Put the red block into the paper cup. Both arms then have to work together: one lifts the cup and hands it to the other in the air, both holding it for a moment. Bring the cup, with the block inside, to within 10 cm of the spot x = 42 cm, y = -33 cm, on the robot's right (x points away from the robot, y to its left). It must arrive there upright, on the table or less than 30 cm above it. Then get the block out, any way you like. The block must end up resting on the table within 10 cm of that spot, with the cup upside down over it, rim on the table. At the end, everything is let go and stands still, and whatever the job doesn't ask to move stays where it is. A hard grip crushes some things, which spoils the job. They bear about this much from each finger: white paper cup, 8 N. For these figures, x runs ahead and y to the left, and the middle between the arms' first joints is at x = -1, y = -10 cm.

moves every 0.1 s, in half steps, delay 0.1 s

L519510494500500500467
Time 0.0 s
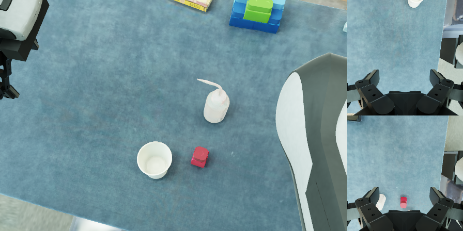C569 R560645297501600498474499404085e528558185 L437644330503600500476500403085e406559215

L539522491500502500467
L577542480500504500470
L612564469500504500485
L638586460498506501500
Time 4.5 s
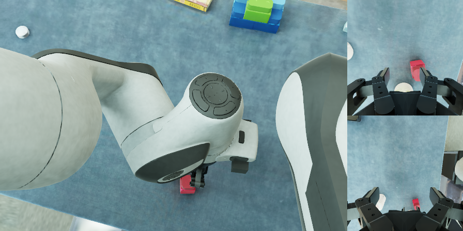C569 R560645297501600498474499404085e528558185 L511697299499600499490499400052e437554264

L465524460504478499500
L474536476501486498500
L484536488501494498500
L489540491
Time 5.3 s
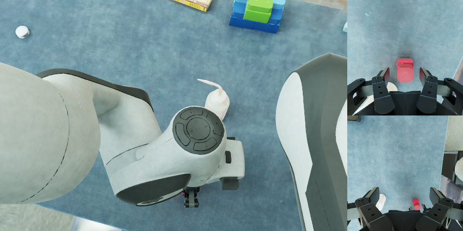C569 R560645297501600498474499404085e528558185 L507704294500600500500500400042e438555266

L496502499500498500460
L496502499500498500466
L496502499500500500476
L496502499500500500476
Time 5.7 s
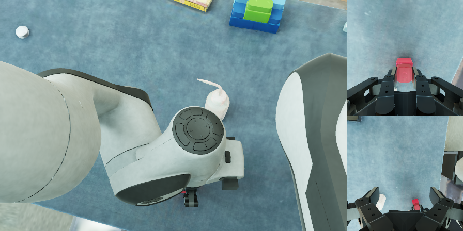C569 R560645297501600498474499404085e528558185 L507704294500600500500500400024e438555265

L496502499500500500476
L496502499
L496502499
L496502499
L496502499
L496502499
L496502499
L496502499
L496502499
L496502499
L496502499
L496478499
L496454499500502500490
L494406500500510500490
L492362500501518502490
L478336511504534501490
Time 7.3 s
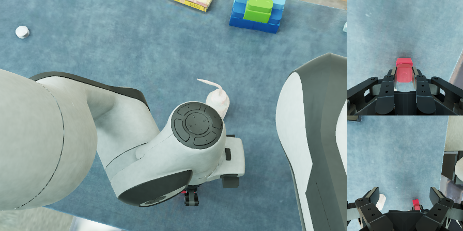C569 R560645297501600498474499404085e528558185 L507699294500600498498498400024e434553259

L468328518506546500490
L447372526504556499490
L432422530499562498490
L425468530495562497490
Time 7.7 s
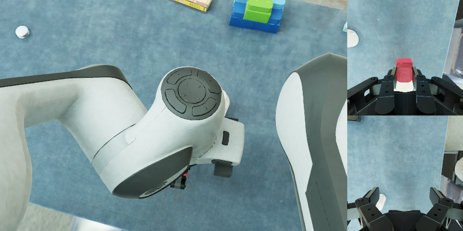C569 R560645297501600498474499404085e528558185 L499678303499600503470503405024e422551244

L426496524493560498490
L443504510493550498490
L461498503495540497490
L484490494497526497490
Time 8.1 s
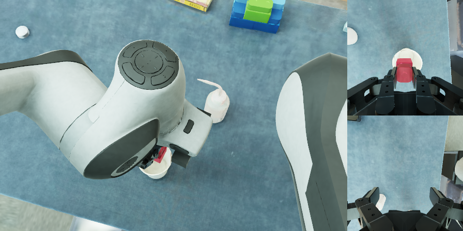C569 R560645297501600498474499404085e528558185 L489681307498600500449499414024e419551241

L499484490499516496490
L504482486501512496490
L506482486501510496490
L505482488501508496490
